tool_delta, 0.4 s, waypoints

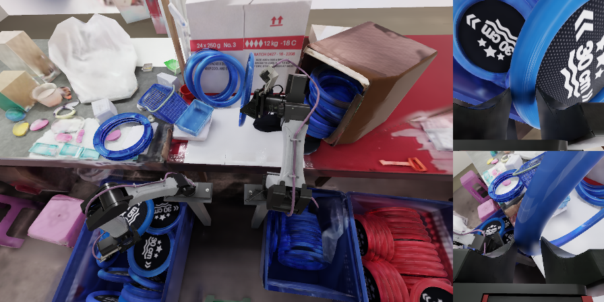R 50 525 509, -83 23 51, 56 33 76, 35. L -519 1047 134, -40 92 1, -58 -26 77, 36. Camera 866, -3 85 52, 100 4 0

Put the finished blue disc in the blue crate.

R492473507523530520465 L448490591499492496464
